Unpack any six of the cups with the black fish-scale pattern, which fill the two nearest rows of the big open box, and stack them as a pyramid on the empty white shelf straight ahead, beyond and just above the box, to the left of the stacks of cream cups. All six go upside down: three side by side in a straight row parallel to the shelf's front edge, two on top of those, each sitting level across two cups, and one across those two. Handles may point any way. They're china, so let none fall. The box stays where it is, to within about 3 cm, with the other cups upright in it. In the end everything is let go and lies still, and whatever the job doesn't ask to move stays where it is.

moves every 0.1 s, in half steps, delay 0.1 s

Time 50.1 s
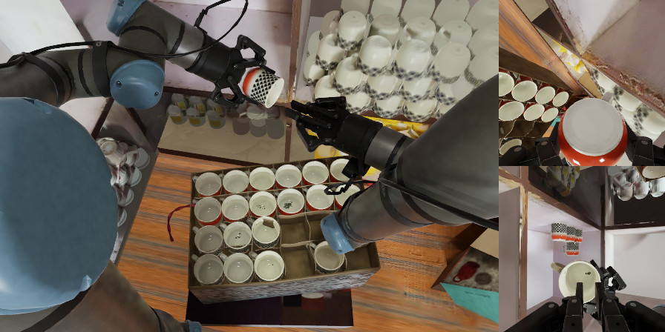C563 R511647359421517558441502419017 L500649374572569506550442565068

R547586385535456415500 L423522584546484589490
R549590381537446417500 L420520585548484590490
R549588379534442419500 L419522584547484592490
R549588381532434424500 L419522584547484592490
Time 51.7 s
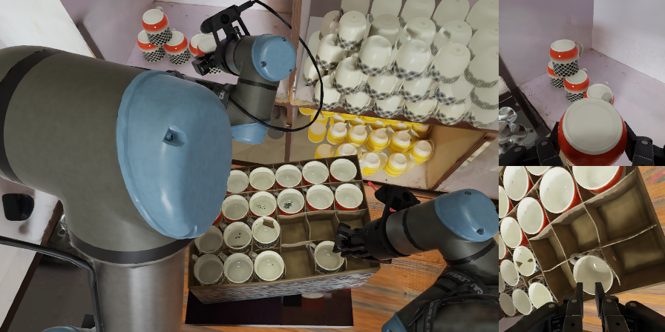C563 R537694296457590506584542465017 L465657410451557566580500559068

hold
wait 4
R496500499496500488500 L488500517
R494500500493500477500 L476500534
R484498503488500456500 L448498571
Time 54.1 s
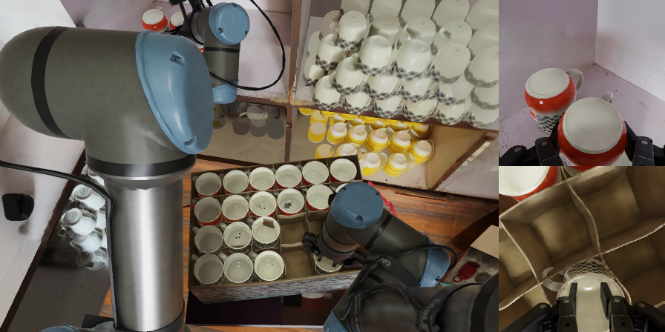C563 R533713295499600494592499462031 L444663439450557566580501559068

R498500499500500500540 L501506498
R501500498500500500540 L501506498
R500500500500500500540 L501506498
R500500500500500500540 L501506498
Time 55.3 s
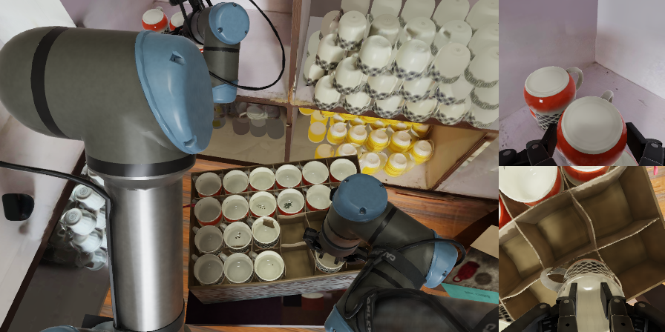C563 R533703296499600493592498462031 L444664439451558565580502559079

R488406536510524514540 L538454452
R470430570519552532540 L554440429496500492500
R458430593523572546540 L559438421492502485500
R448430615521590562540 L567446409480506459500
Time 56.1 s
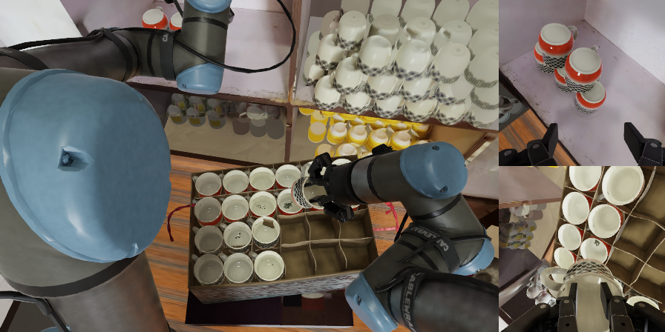C563 R521674323458587526536542417031 L462651414478581555581484556079

R447426619488572591540 L577462380456514407500
R449426620482562595540 L577460380453514408500
R449426618479554599540 L577460380453516408500
R451426619476542602540 L574460388456516411500
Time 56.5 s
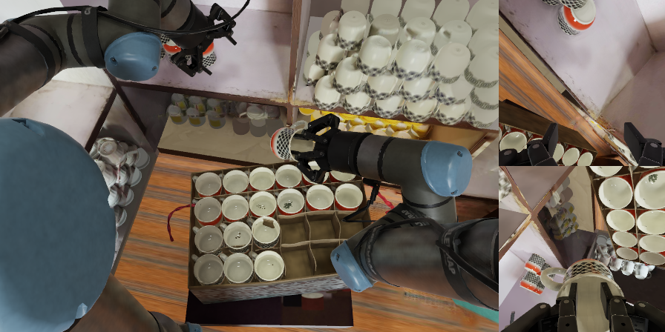C563 R512660345433558547471538412031 L476645392535590528568455558079

R451428614473536603540 L570462395461514417500
R461444590478522583540 L548470428473508442500
R471460568483514564540 L531480453482506464500
R487482533492504529540 L510492482494502487500
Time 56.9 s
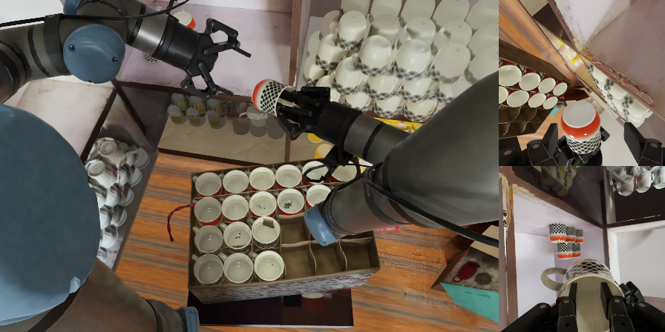C563 R503646367421517560439492421031 L489638373578563502546441567079

R495494513495502513540 L505496491497502495500
R503502499500500500540
R501500498500500500540
R500502500500500500540
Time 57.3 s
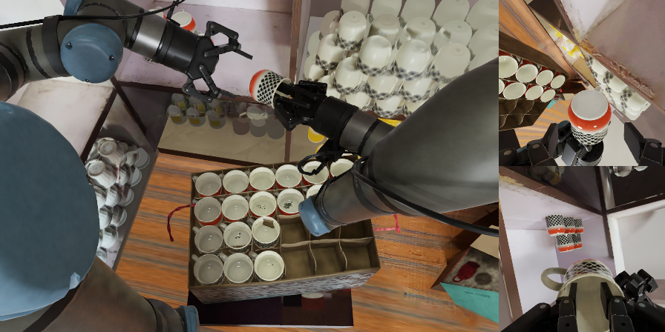C563 R501644370421510560439485422031 L490638371580559500544441567079

R500502500498500499540
R500500500500500500540
R500500500500500500540
R500500500500500500540
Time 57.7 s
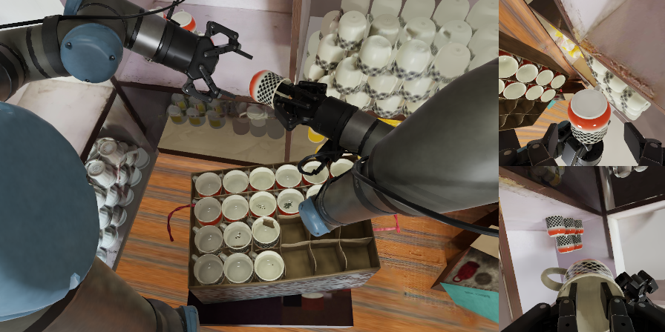C563 R501645370421511560439485422031 L490638371580559500544441567079

R500500500500500500540 L517510499
R500502500500500500540 L537524498
R500500500500500500540 L563544496
R500500500500500500540 L574554493
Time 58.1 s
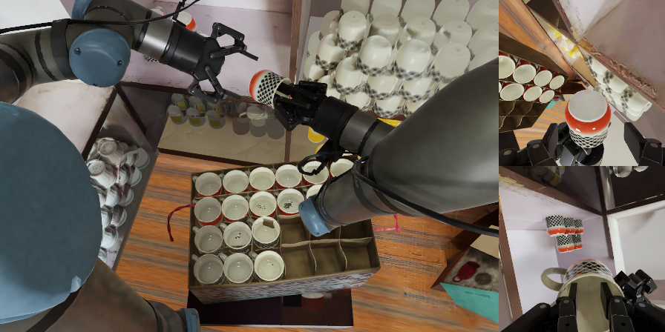C563 R501645370421511560439485422031 L494640371580560500544440567079

R500500500500500500540 L561546495
R500500500500500500540 L542532495
R500498500500500500540 L516514497499500497460
R500500500500500500540 L507508498499500497460
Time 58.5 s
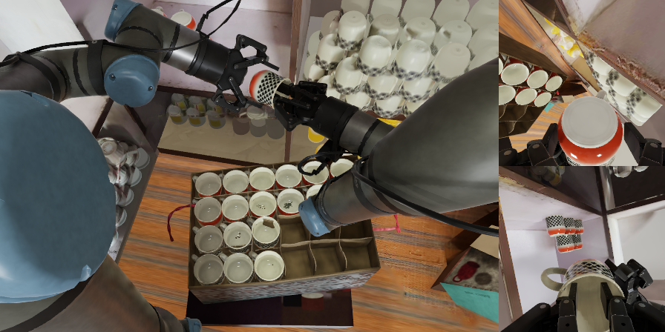C563 R501645370421511560439485422031 L503646371580560500544440567079

R500500500500500500540 L498504499499500497460
R498500499500500500540 L498504499498500499460
R499500497500500500486 L498504499500500500460
R501498498500500500486 L498504499500500500460
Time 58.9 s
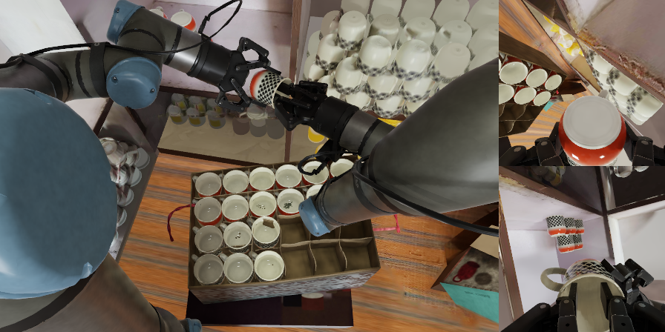C563 R502645370421511561438484423031 L504647370581559500544440567068

R515496488500500500486
R527494477
R541492467
R547494467500500500495
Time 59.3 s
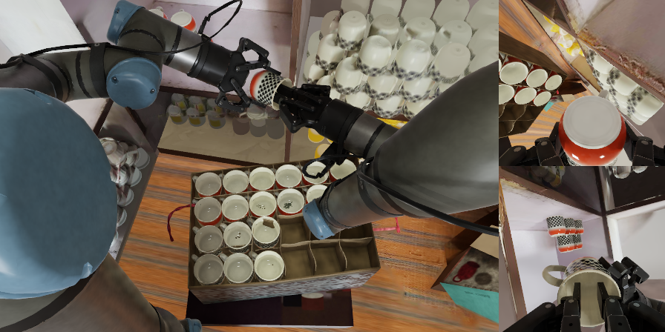C563 R504644367421511560439484423020 L504647370581559500544440567068

R533494477
R500500500 L500500500
R500500500
R504502499
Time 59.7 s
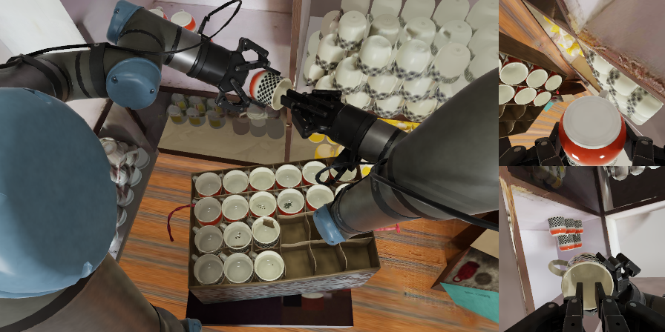C563 R509644364421511560439484422017 L503647370581559500544440567068

R513502494
hold
hold
R510498495 L484498509509500510490
R518498489 L468496519517502518490
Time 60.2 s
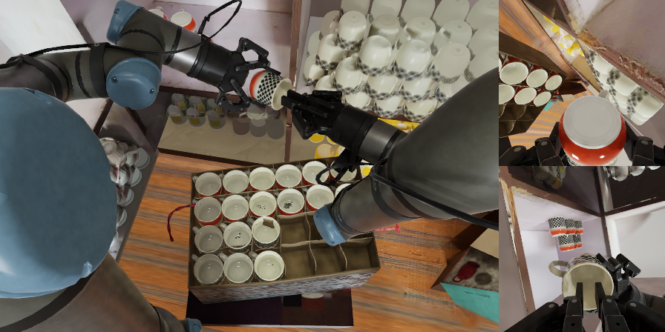C563 R509644363421511560439484422017 L503647370581559500544440567068

R539494473500500500540 L426488543538502544490
R551492462500500500540 L397482560551504562490
R560490455500500500540 L370474578567504576490
R557492456500500500540 L367474580568506578490
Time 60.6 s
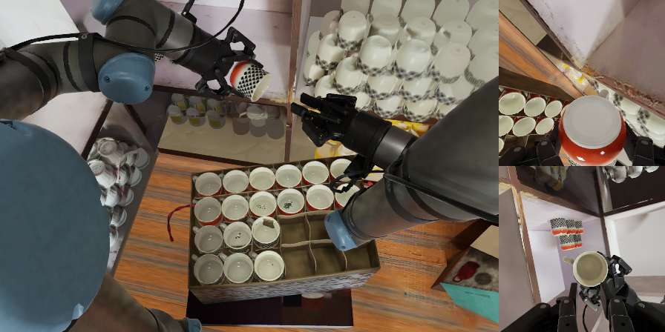C563 R516643358421511560439484422037 L490645378561578515562441552068

R542494470500500500540 L365476579570504581490
R528496480500500500531 L366478577568504580490
R511498493500500500518 L366486577568504580490
R506498496500500500505 L366488577568506580490
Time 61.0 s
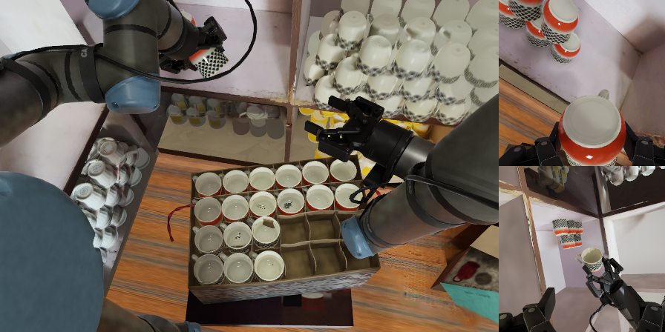C563 R522642354421511560439484422082 L468642391525585546586458530068

L380498567560504571490
L395496559553504562490
L435500537531502538490
L464500519518500523490
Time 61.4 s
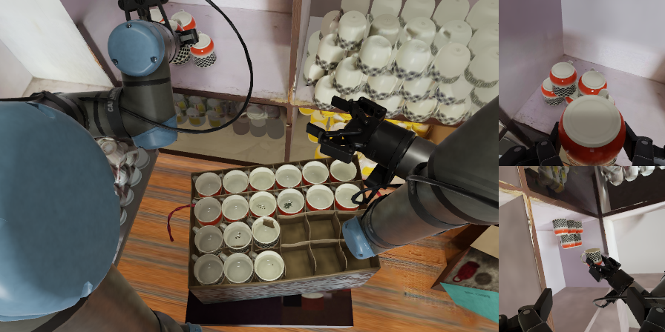C563 R523642353421511560439484422088 L445640405490562578598495517068

L490500503504500506490
L496500501
hold
hold
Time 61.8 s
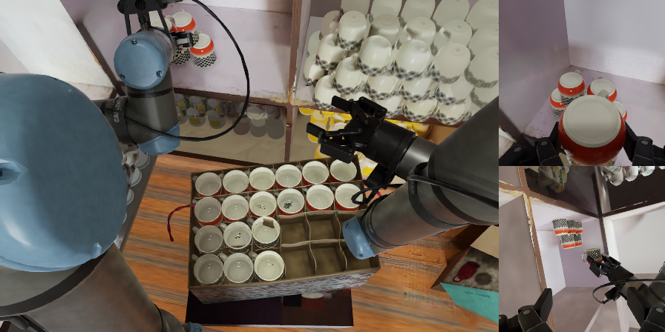C563 R523642353421511560439484422088 L442641406486557581599500517068

hold
L495498521
L492498542
L485498588499500502490
L480500616499500504490
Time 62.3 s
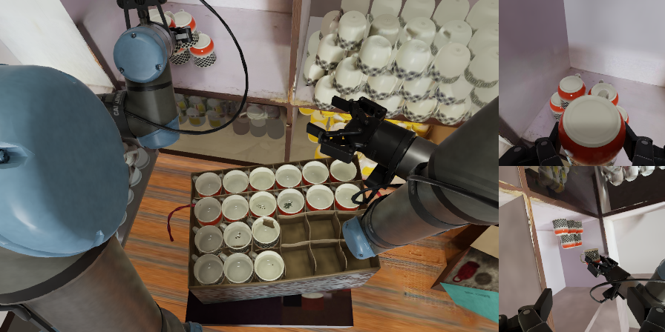C563 R523642353421511560439484422088 L441640411486557581599500517068

L475502637
L475506631499500504490
L482516602
L488526574499500504490
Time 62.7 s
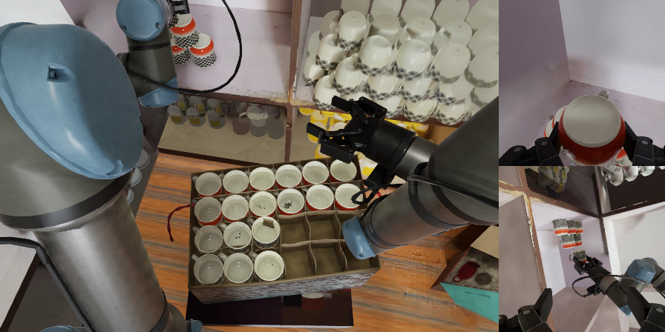C563 R523642353421511560439484422088 L437641433485558580599502517068

L494530536
L496526518
L499518502
L500514500
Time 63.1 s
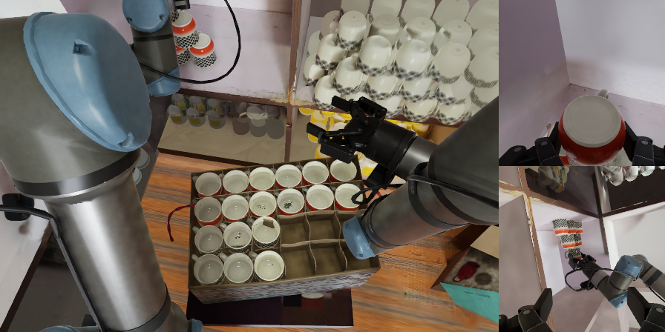C563 R523642353421511560439484422088 L436645440484558580599504517068

L500510500
L500508500
L500508500
L500508500
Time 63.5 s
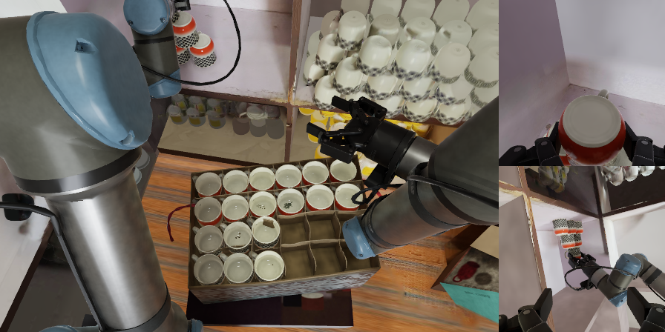C563 R523642353421511560439484422087 L436646440484557581599504517068

L500508500
L500508500
L500508500
L500508500
L500508500
L500508500
L500506500500500500520
L500504500500500500520
L501502496498500499520
L501500492498500499515
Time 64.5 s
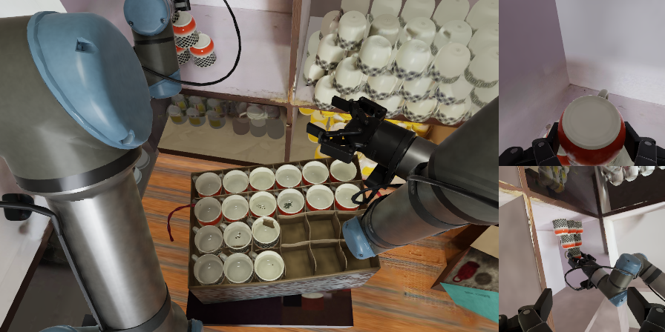C563 R523642353421511560439484422087 L436646440484557581599504517078

L507488460
L514474435
L521460400
L524454386
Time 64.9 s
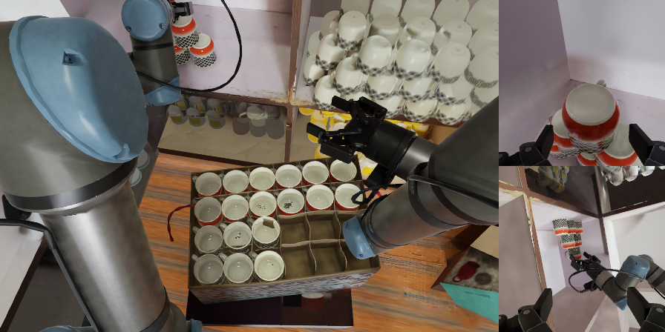C563 R523642353421511560439484422087 L437644432484558580599504517088

L525454384
L522458398
L516474436
L508486463
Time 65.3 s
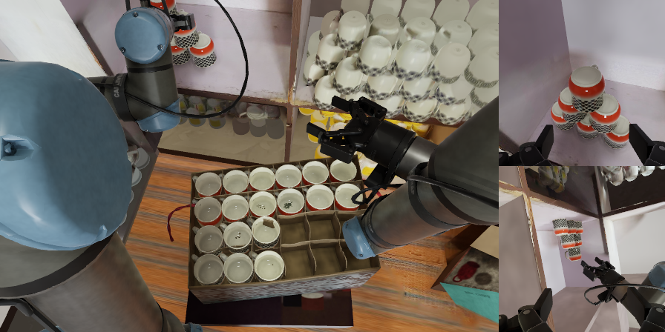C563 R523642353421511560439484422087 L441636413484558580599504517088

L504496489
L502496494
hold
hold
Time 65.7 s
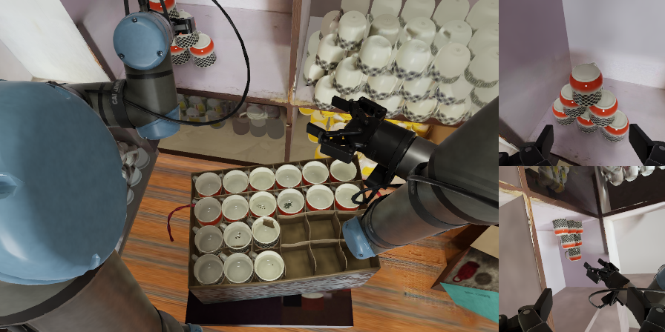C563 R523642353421511560439484422087 L442635410484558580599504517088

hold
hold
hold
hold
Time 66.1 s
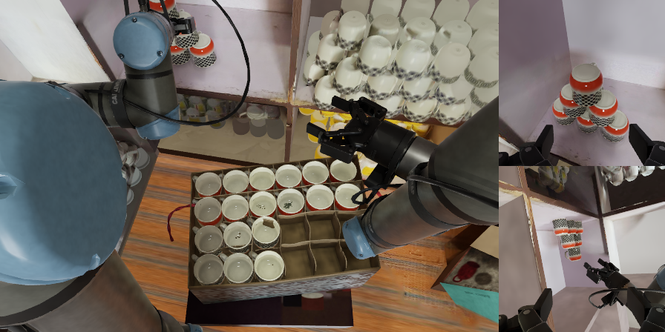C563 R523642353421511560439484422087 L442635410484558580599504517088

hold
hold
hold
hold
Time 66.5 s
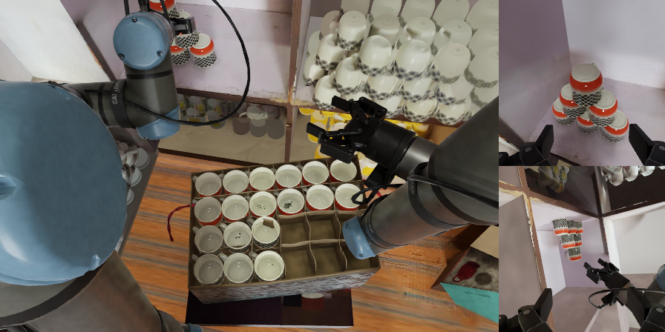C563 R523642353421511560439484422087 L442635410484558580599504517088

hold
hold
hold
hold
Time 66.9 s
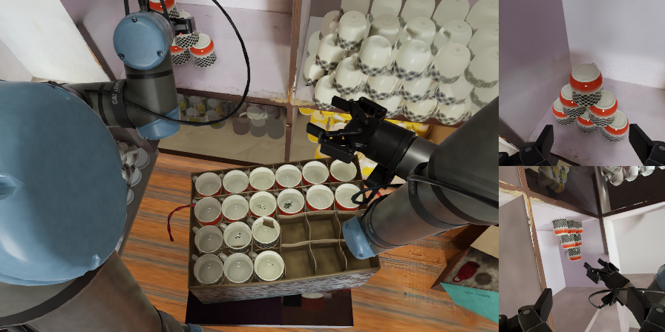C563 R523642353421511560439484422087 L442635410484558580599504517088

done
